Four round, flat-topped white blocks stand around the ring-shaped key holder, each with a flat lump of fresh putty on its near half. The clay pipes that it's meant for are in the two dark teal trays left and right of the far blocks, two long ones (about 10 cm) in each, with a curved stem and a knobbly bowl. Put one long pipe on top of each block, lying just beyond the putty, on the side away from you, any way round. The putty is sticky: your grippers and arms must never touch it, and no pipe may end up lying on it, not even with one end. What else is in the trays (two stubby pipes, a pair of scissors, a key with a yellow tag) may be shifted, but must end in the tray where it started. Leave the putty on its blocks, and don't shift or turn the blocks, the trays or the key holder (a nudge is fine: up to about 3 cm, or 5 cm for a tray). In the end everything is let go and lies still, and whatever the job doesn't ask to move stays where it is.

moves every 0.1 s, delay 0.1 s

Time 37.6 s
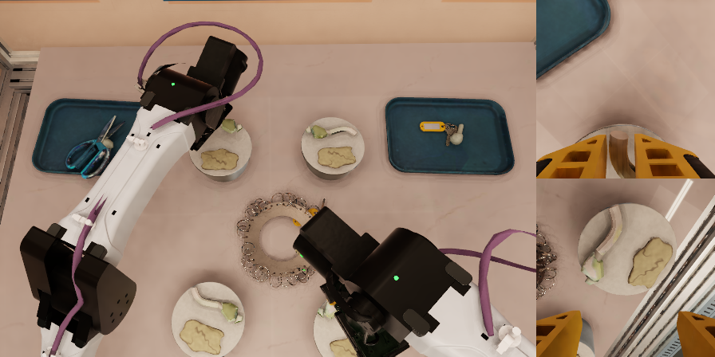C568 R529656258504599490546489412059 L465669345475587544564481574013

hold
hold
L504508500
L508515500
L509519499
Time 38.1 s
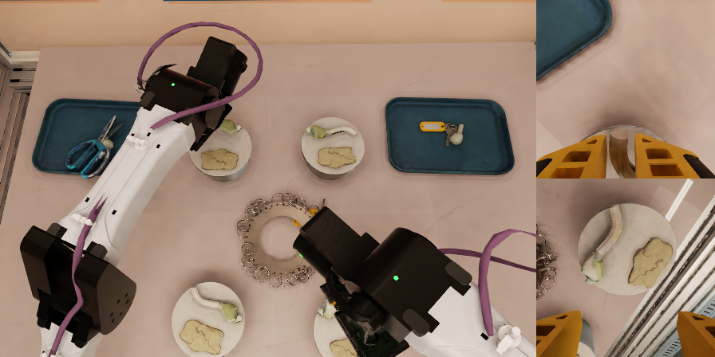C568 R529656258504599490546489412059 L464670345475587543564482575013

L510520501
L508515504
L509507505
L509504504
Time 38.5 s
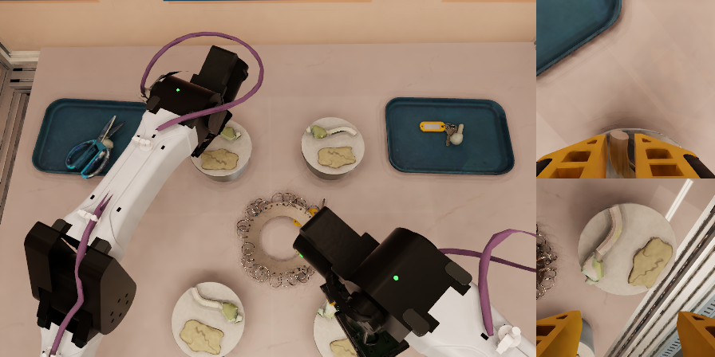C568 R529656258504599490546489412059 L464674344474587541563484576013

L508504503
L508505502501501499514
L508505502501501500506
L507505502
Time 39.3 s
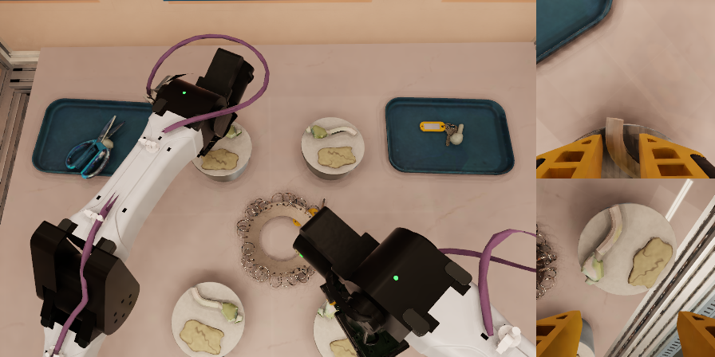C568 R529656258504599490546489412059 L466675345475587543564482575019

L498441480500500500517
L488440476499499500534
L480438474499499500525
L481447478500499500513
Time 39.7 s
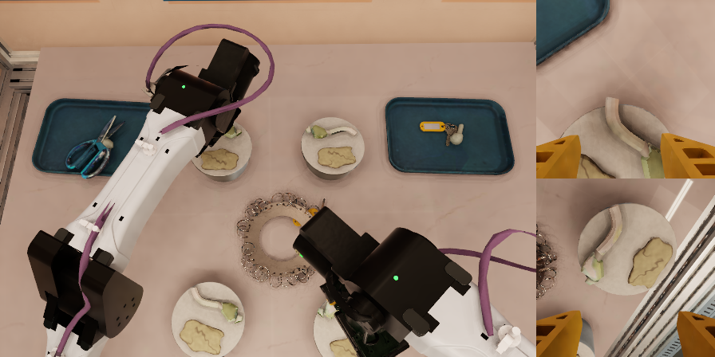C568 R529656258504599490546489412059 L468667342475587542564482575053

L486455484
L489466489
L490474491
L491475492
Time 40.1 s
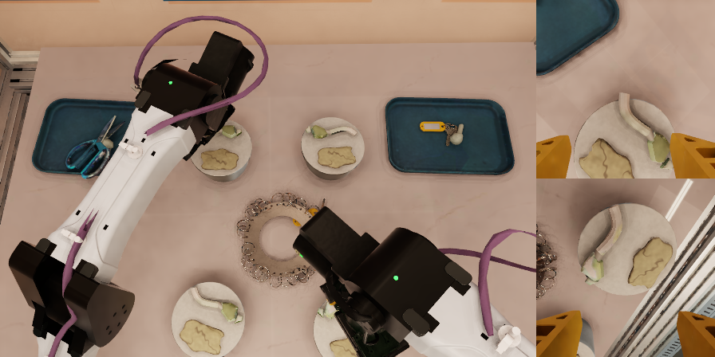C568 R529656258504599490546489412059 L466660339475587542564482575060

L491475492
L492476494
L494479497
L496487500
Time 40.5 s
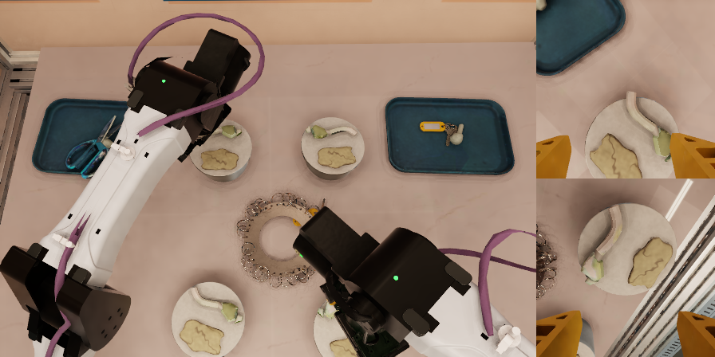C568 R529656258504599490546489412059 L465656337474587542564483575060

L499496501
L500503501
L501504501
L501504501
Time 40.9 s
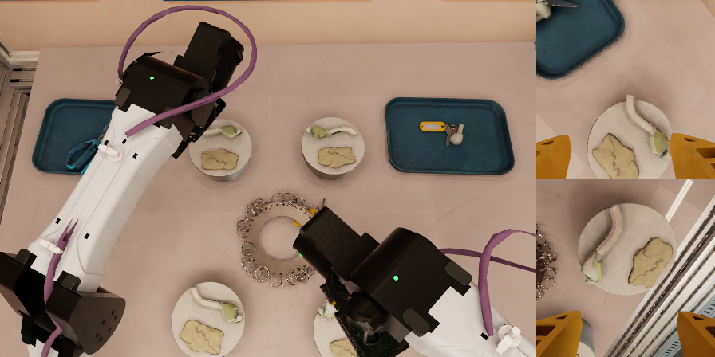C568 R529656258504599490546489412059 L464653337475587543563481575060

L501504501
L501504501
L501504501
L501504501
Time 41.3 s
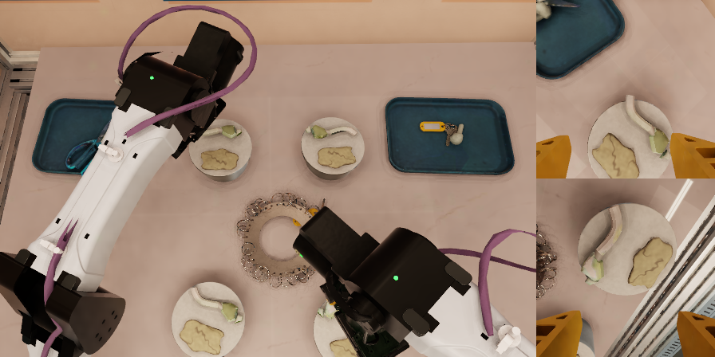C568 R529656258504599490546489412059 L464653337475587543563481575060

L501504500
L501504500
L501504500
L500504500
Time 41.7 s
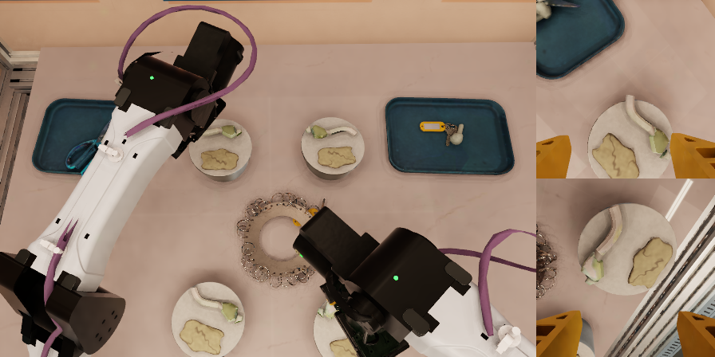C568 R529656258504599490546489412059 L464653337475587543563481575060

L501503500
L501503500
L501503500
L500503500
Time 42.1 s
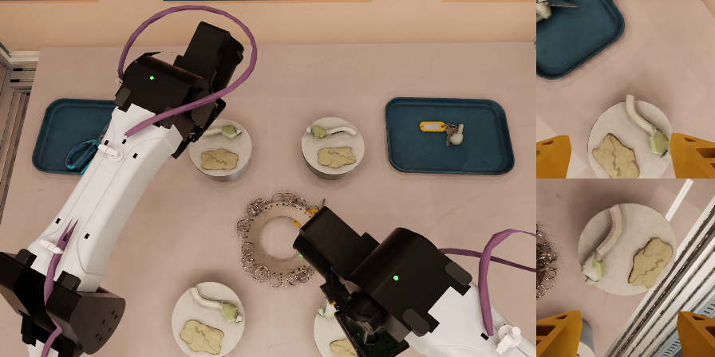C568 R529656258504599490546489412059 L464653337475587543564481575060

L500503500
L501503500
L500503500
L500503500
done
